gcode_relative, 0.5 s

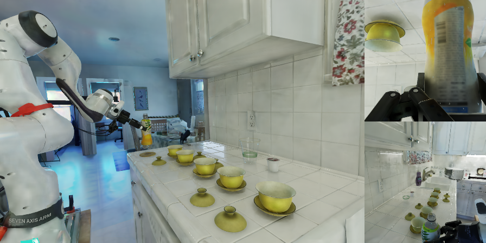R 440 398 158, 81 -23 -54, 27 96 0, 63. Camera 149 -623 280, 47 88 -9, 88 -47 -5

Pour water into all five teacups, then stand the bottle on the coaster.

G91 G1 X0.0 Y-0.3 Z0.0 A0.0 B0.0 C0.0 S23.4
